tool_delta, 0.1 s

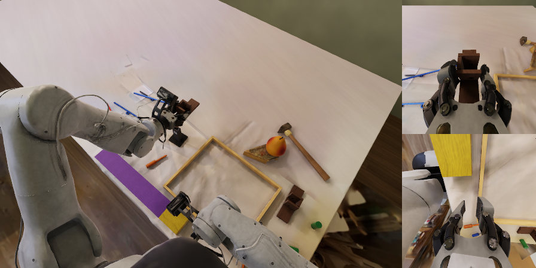R -2 784 99, -18 98 7, 67 7 74, 25. L -73 701 523, 57 33 75, 80 0 -60, 48. Camera 868, 0 86 50, 100 0 0

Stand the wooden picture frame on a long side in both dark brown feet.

R507521505492483499501 L500500500500500500456
